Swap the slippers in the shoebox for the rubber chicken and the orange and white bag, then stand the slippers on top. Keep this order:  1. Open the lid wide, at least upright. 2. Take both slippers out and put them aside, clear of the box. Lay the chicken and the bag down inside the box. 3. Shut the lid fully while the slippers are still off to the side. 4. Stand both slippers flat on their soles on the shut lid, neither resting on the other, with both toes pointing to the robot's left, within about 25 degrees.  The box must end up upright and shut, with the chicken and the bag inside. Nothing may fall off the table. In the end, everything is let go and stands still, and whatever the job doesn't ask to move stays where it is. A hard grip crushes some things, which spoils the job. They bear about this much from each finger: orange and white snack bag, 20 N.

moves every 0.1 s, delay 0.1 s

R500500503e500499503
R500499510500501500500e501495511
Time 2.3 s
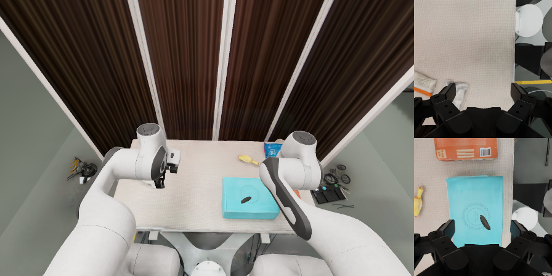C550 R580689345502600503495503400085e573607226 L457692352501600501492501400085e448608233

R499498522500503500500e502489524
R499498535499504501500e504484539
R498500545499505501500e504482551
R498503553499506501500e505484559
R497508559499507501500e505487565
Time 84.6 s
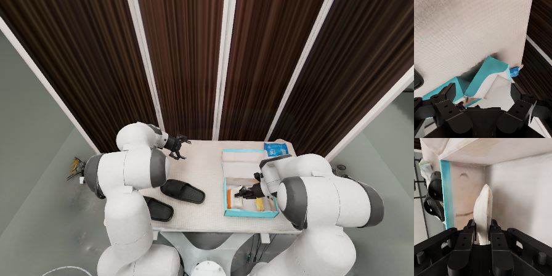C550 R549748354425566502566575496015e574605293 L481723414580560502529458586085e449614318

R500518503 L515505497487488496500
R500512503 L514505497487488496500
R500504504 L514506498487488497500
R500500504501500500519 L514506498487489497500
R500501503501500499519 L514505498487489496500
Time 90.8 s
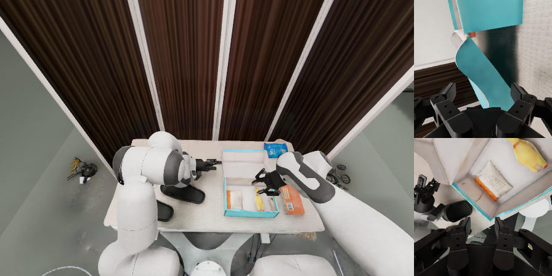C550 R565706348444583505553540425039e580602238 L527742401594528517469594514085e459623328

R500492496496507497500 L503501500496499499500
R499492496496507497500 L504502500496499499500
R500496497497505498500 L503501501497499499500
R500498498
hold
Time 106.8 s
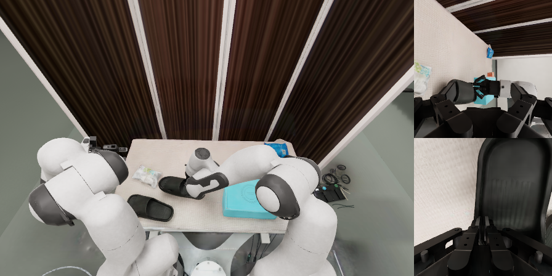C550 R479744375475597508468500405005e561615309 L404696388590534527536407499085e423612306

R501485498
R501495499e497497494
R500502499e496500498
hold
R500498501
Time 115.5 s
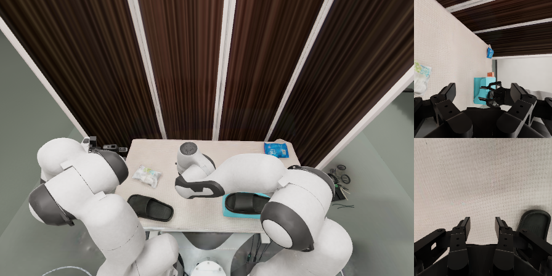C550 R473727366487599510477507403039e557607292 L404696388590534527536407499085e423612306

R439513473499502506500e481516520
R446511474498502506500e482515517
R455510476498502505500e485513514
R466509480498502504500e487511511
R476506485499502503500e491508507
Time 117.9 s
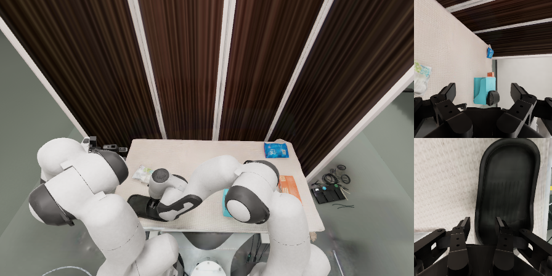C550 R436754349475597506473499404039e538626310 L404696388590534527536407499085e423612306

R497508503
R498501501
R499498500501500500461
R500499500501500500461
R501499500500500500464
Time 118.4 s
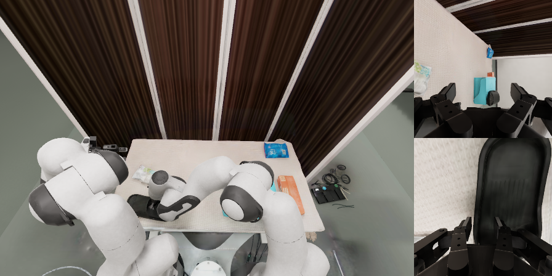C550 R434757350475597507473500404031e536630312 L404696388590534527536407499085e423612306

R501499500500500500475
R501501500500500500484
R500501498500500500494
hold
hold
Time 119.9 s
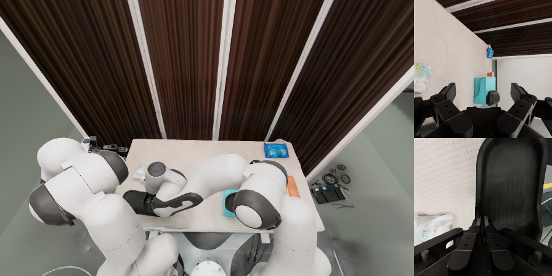C550 R435739349476597507473500404003e542620305 L404696388590534527536407499085e423612306

R498497502
R498498502
R499498501
hold
hold
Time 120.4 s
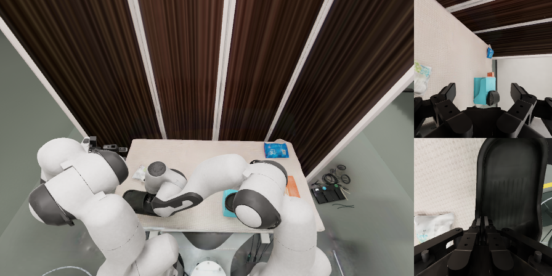C550 R435738350475597507473500404003e542620306 L404696388590534527536407499085e423612306

hold
hold
R517487504500499500497
R534474507501498500497
R548466510
R547470506502498499497
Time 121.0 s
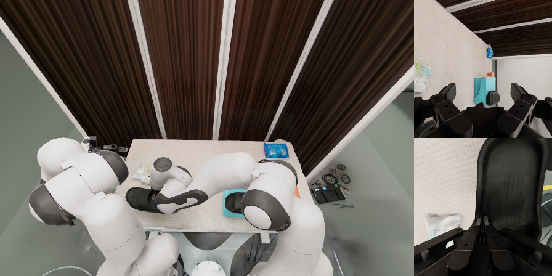C550 R443732353475597508474501403003e548615302 L404696388590534527536407499085e423612306

R537480502
R533485504
R531487505500499501497
R532487505501498500497
R533486505
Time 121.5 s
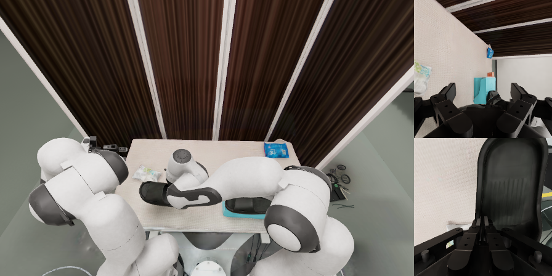C550 R462722356475596509477503403003e558606289 L404696388590534527536407499085e423612306

R532487503501499500497
R531487504
R533489505501499500497
R533489506
R533489506501498500497
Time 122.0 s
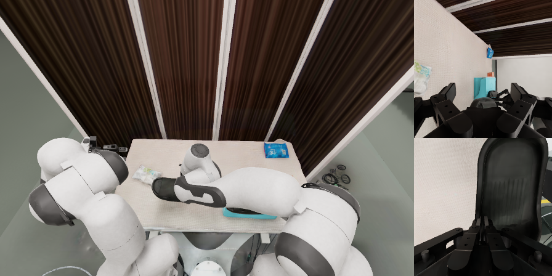C550 R478716359475596510479505402003e561601275 L404696388590534527536407499085e423612306

R533489506
R533489505
R533490505501499500497
R533490506
R533491506501499501497
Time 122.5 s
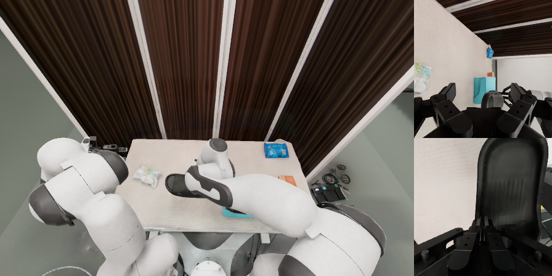C550 R495711363476596511482506402003e561600263 L404696388590534527536407499085e423612306

R533491505501498501497
R533491505
R532491505
R532492506501499500497
R534493506
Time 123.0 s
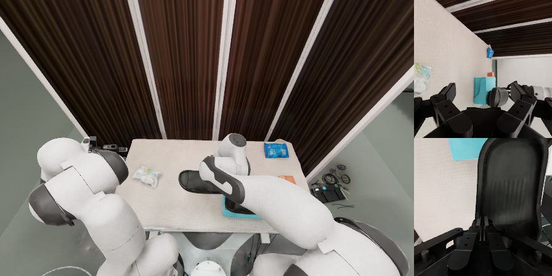C550 R512706366475596511484507402003e563600257 L404696388590534527536407499085e423612306

R534494505501499500497
R533493505
R534494506501498500497
R535495506
R535496506
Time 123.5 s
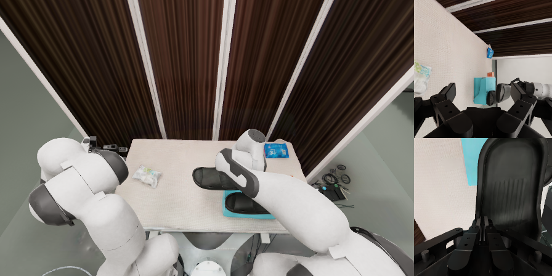C550 R529704370475596512487509401003e565600254 L404696388590534527536407499085e423612306

R534496506501499500497
R534498506
R534499505501499500497
R534502505501498500497
R533503507
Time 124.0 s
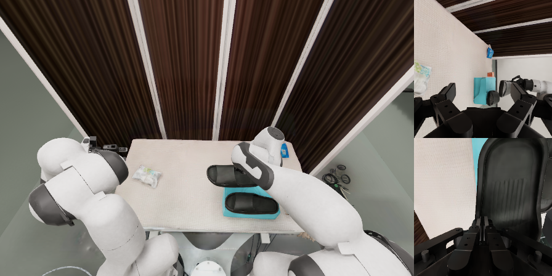C550 R547703373475596513489510401003e567600255 L404696388590534527536407499085e423612306

R533507507501499500497
R533509508
R530514507501499500497
R528519506501498499497
R523525506
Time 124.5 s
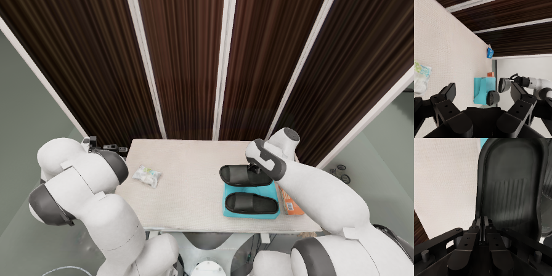C550 R563708376475596514491512401003e570599260 L404696388590534527536407499085e423612306

R520528505502499500497
R514530504
R512530503
R505528502
R501526502
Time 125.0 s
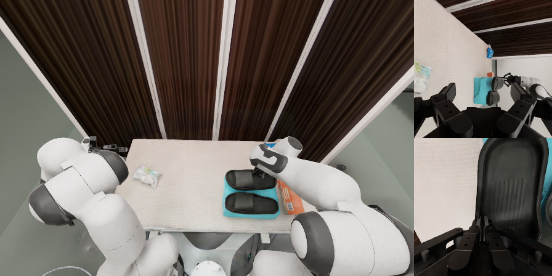C550 R572723378475596514493513401003e573599271 L404696388590534527536407499085e423612306

R499520501
R500516501
R501508500
R501505500
R500503499500500499526
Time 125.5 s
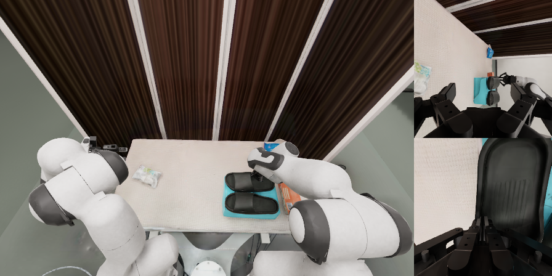C550 R572730379475596515493514401003e575600277 L404696388590534527536407499085e423612306

R500502499500500499526
R500502499500500500523
R501501500500500500514
R504488498500500500505
R507475495
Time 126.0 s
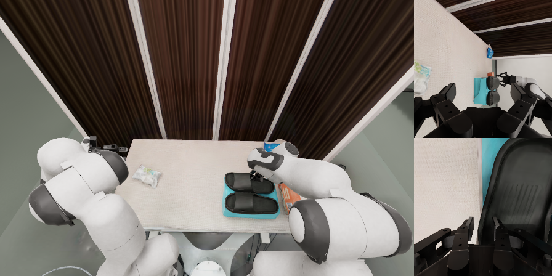C550 R572730378475596515493514401029e575600277 L404696388590534527536407499085e423612306

R507461494500500500510
R506459494500500500510
R504456497499500500507
R503451498
R503453498
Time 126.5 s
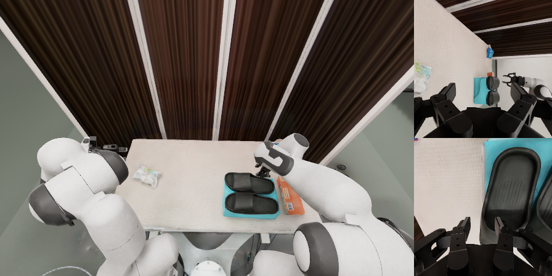C550 R575711377475596515493514401039e573599263 L404696388590534527536407499085e423612306

R502462497
R502484498
R501496499
R500502499
hold
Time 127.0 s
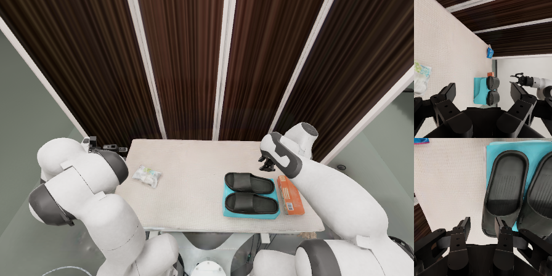C550 R575699376475596514493513401039e571599256 L404696388590534527536407499085e423612306

hold
hold
hold
hold
hold
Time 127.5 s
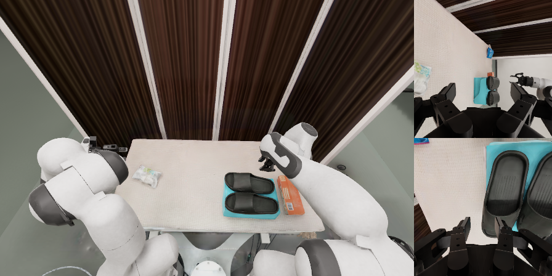C550 R575699376475596515493513401039e571599256 L404696388590534527536407499085e423612306

hold
hold
hold
hold
hold
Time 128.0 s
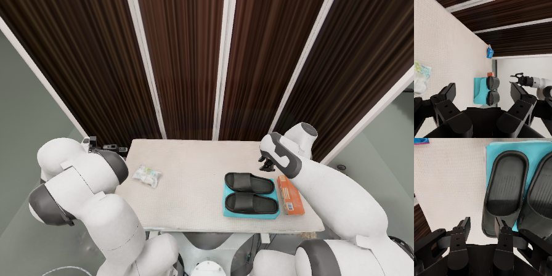C550 R575699376475596515493513401039e571599256 L404696388590534527536407499085e423612306

hold
hold
hold
hold
hold
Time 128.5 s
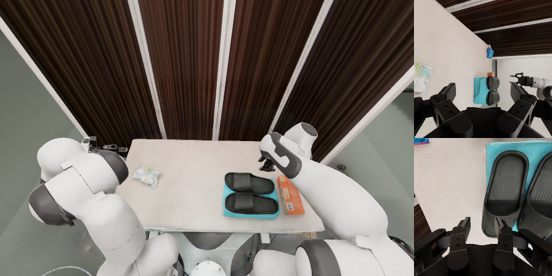C550 R575699376475596515493513401039e571599256 L404696388590534527536407499085e423612306

done
